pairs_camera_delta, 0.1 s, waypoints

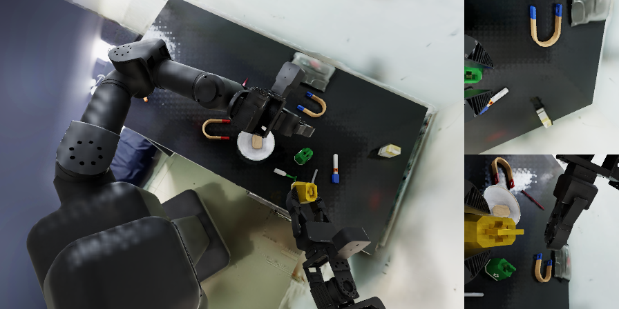R 181 99 622, -10 -75 66, 96 10 25, 40. L 211 -76 684, 72 11 68, 54 53 -65, 27. Camera 808, 0 -21 -98

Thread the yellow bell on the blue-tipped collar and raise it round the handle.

R: position x=-16 y=+21 z=+15 rotation rx=+2.7 ry=+8.9 rz=-12.5 grip=-40 | L: position x=+25 y=-26 z=+21 rotation rx=-11.9 ry=-3.9 rz=-10.1 grip=-1
